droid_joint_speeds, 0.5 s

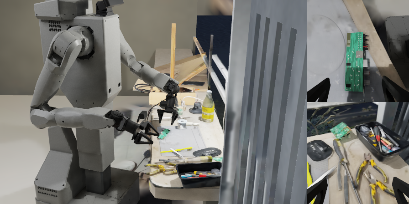R joints 30 -3 -2 127 -5 -26 1, 453 -229 138, 94 4 -34, 3 -100 -4, 89. L joints 7 48 -34 -114 -7 29 65, 399 118 70, -1 -57 -82, -100 4 -1, 69. Camera 977 -1649 872, -33 88 -34, 94 35 0

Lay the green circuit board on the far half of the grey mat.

[0.00, 0.00, 0.00, 0.00, 0.00, 0.00, 0.00, 0.01, 0.00, -0.01, 0.00, 0.01, -0.01, 0.00, 0.00, 0.22]
